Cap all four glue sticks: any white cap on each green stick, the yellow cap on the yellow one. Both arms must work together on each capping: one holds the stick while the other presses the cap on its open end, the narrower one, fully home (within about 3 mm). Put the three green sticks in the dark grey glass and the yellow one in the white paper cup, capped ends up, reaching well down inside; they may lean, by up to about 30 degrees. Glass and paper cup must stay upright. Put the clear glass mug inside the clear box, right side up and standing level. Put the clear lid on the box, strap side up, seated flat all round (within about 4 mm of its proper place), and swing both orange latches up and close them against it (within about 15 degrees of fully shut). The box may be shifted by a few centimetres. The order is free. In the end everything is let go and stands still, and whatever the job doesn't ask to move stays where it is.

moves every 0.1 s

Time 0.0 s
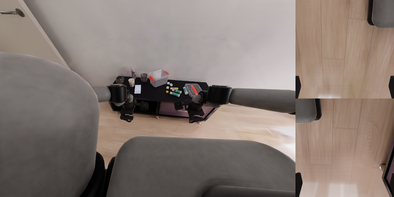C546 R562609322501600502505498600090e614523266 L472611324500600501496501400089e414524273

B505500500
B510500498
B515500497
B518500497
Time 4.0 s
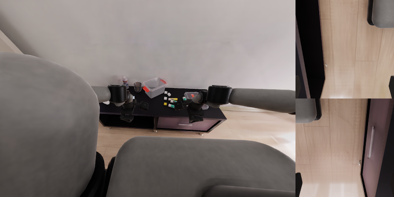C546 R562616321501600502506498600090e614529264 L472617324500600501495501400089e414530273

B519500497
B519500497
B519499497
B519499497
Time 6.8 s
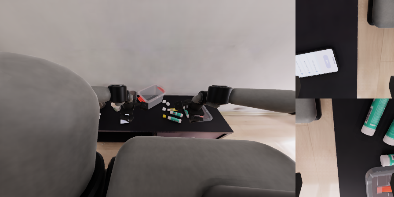C545 R565615320501600502506498600090e618528263 L475616323500600501495501400089e417529272

B519500496
B519500496
B519500497
B519499497
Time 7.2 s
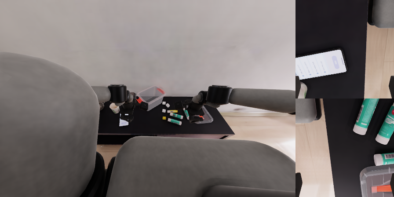C546 R563612322501600502505498600090e615525266 L473613325500600501496501400089e415526274

B520499497
B520499497
B520500496
B519500496
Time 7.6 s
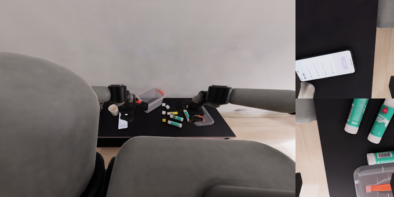C545 R562612322501600502505498600090e614526265 L472614324500600501496501400089e414527273

B514500498
B509499499
hold
hold
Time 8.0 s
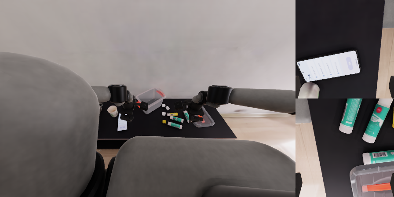C546 R565613320501600502505498600090e617526263 L475614322500600501496501400089e417528271

hold
hold
R503503501502504507500 L507500504502497493500
R505505502505508513500 L515500508503494487500
R510508501506511515500 L517501508503493484500
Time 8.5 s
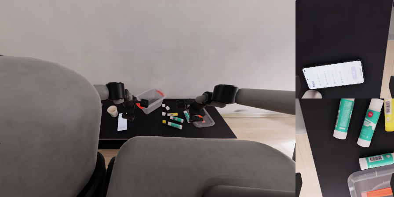C546 R565614321489599508513493599090e619525259 L479613325512599505501504400089e416529270

R509509498504511515500 L517503505503494483500e498497494
R510507501505510515500e500483481 L516502507504493484500e499494495
R511507503506510515500e498483483 L512500511504492485500
R512505504506511515500 L514498514505493485500
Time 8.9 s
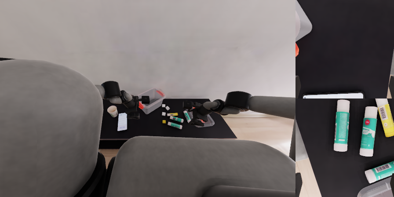C546 R567617321468593518528491596090e619520251 L487613328535593511511508401089e415528268

R509503506507511515500 L514502509503492484500
R510506502506511515500 L514503508503492484500
R511508500505511515500 L513501510504492485500e500502500
R510509499504511516500 L514501510503492485500e501503501
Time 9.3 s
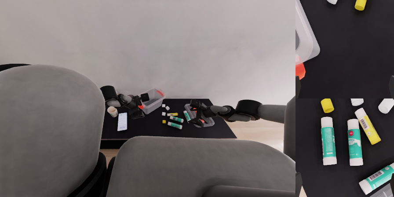C546 R570618324452581534543488590090e619519248 L493614331554582519523507403089e414531267

R509508500505511516500 L515499512504492484500
R509508500505511515500 L519497513505493483500
R509509499505511515500 L517502509503493484500
R509508500504510515500 L516502508503493485500
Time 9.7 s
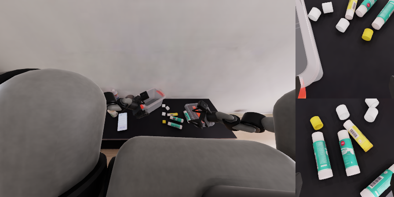C546 R573620325442566548557492581090e620522248 L500613335569567529534505406089e414535268

R507508499503508513500 L514500508503494487500
R504506500503506510500 L511501506502495490500
R500504499502504506500 L506501505501497494500
R500503500501504505500 L505500504501497495500
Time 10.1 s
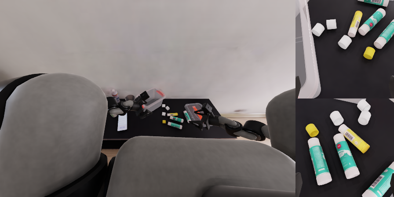C546 R575622325438557555564495577090e621525249 L504613337575557533539503408089e414540269

R500502501502504506500 L505499505501497495500e502503504
R502503500502504506500 L506500505501497494500e503504504
R501503500501503505500 L506499505502498495500
R501503500501503505500 L506497506502497495500
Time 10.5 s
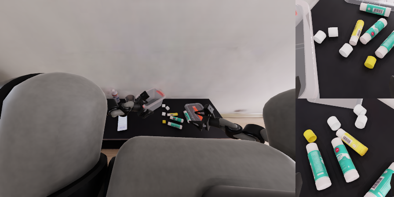C546 R576622325437551559567498574090e621528250 L506613338578552536542501409089e415541270

R501502501502503505500 L505499504501497495500
R501502501501503504500 L504501503501498496500
R500501501500502503500 L501501503
L500500503
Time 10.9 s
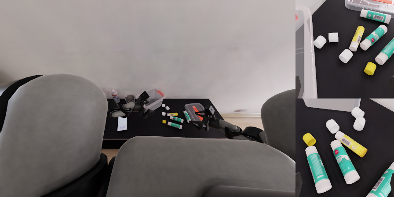C546 R576623325437548561569500572090e621529250 L508613338579548538543500410089e415543270

L500500502
hold
hold
hold
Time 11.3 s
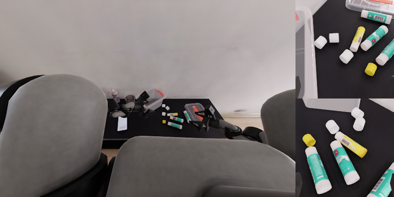C546 R576623325436547561570500572090e621530250 L508613339579548538544500410089e415543270

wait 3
R494505498498495495492
R489510497496489491492
R485513496494486489486
R484509499495486490491
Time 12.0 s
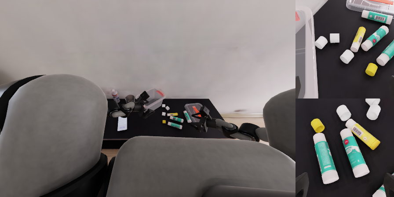C546 R573628323435558549560500580073e621530251 L508613339579548539544500410089e415543270

R484509498495485490486
R485510498495485489492
R485511499495486489487
R484512500495486490491
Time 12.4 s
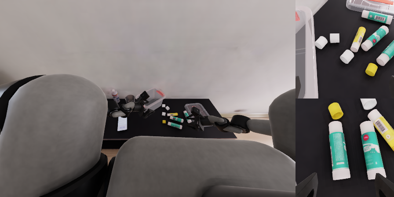C546 R567633321436571530543500590055e621532254 L508613339579548539544500410089e415543270

R490507501498491494495
R493506503500496497495
R496511501499497497495
R494512502499497497500
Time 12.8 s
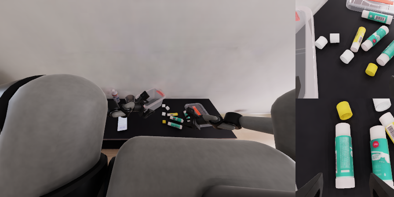C546 R563636322437574525537500593047e621535257 L508613339579548539544500410089e415543270

R497510502500497497500
R498509500499498497500
R499507501499498497500
R499506501
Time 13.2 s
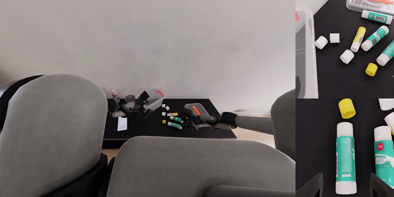C546 R561639322438575522534500594047e620538258 L508613339579548539544500410089e415543270

R500506501
R501507500500499498500
R501506501500499497500
R501504502
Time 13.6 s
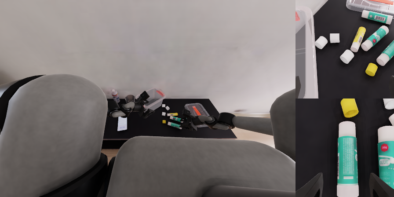C546 R560641322438576521533501594047e620539259 L508613339579548539544500410089e415543270

R502502502
R503501502
R503501502
R503501502
R503501502
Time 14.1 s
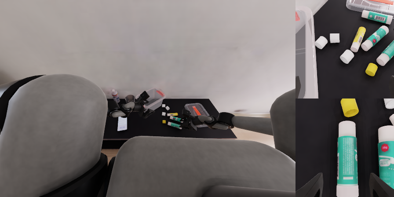C546 R560641322439576521533501594047e620539259 L508613339579548539544500410089e415543270

R502500501
hold
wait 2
R496514502 L504501503501503504500
R491528504 L509503505503507508500
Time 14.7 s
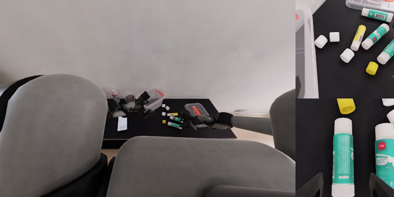C546 R561644324440577522533499594047e620542260 L508614339578550538542503409089e415544271

R486533502 L511502506504509509500
R486525499 L514501507504511511495
R490518501 L515504508504513513495
R495509501500499500460 L518502509505514514494
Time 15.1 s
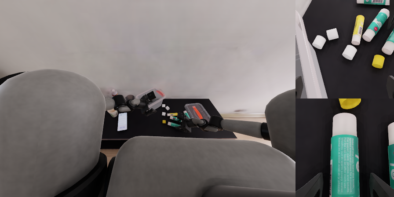C546 R557654324440577521533500594039e618550263 L513616342574560530526515405084e419546277

R497503500499499501460 L517502509505513514500
R499501499499500501469 L518502508505514514495
R499501499500500500472 L518504506504514514500
R499501498500500500472 L517504506504513514495
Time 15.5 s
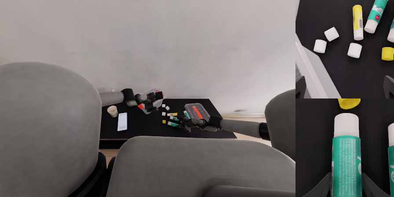C546 R556654325440577521533500595029e618551263 L520617347565572524505527404077e425547285

R499501498499500501472 L517504507505513514500
R503486497500500503490 L515504507504512513495
R507472495500500504490 L514503505503511512500
R509468494500501504490 L511502504502509510500
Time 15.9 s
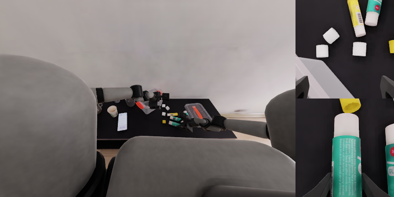C546 R558648324437575522533500594029e619547262 L526619350556580520485533407072e432546292

R503473496502501510490 L512503505503510511500
R495478493502502516490 L512505507504512514500
R492484492502502518490 L515504507504513515493
R493487494502502517490 L517502508505513515493
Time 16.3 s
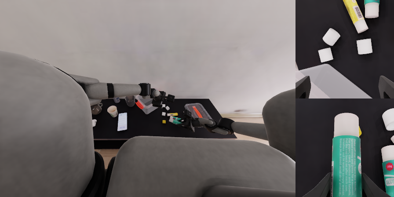C546 R555639322424559526535503594029e620545259 L531621353544588518465535413067e441544299

R492487497503503518490 L516503508505513515493
R491487497503503518490 L515504508504513515500
R490489496502502518490 L515503508504513515495
R488487496503502518490 L516503507505513515500
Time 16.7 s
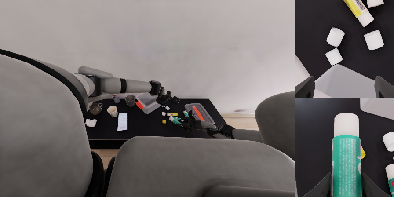C546 R552635320413537532537507593029e620550257 L536623357528594519444532424059e452542305

R487486497504502519490 L517503507505514515495
R488486496503502519490 L517504507504514515500
R488487497503502519490 L516504508505513515494
R487486497503502519490 L516505507505513515500
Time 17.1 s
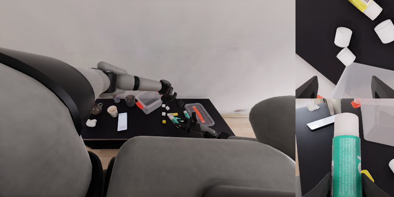C546 R547630319407512536537512592029e619558256 L543626361513596523425525439052e465540308

R488486497503502518490 L516510507504513515495
R488486497504502518490 L515513509505512515500
R491489499503502514490 L510517506503508510500
R494492499502501510490 L506518501500504505500
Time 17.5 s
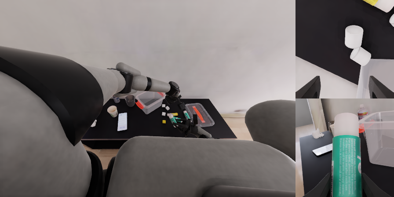C546 R543626318408492538536517592029e616566255 L549630364502596529414516452049e478541309

R497493500502501507490 L500519500499501503500
R498494501502501505490 L497517500
R498494501502501504490 L500512499
R499495501502501504490 L502509499500502501500
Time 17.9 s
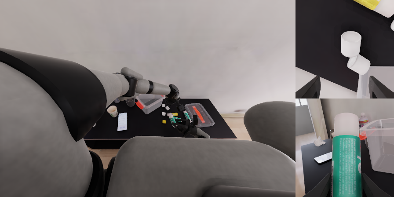C546 R542624318409486539536517592029e615569254 L548636365500596528414514452049e480545309

R500495502502501503490 L500508500
R499496501501500503490 L499508500
R499495501501500503490 L500507500
R500495501502501503490 L500506500
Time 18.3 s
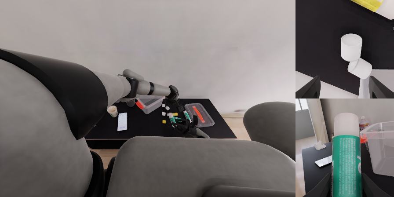C546 R542624318409483539536518591029e615570254 L548638366499596529413514452049e481546309

R500495501502501502490 L500506500500501501500
R500496501 L500505499
R500496502 L500503499
R500497502 L500502499
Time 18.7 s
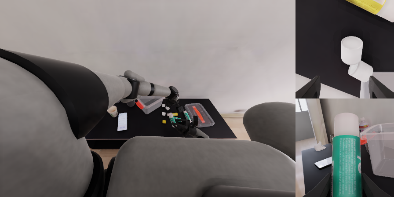C546 R542624317410482539536518591029e615570254 L549640366499596529413513453049e482547309

R500497502
R500497502
R501498501
hold
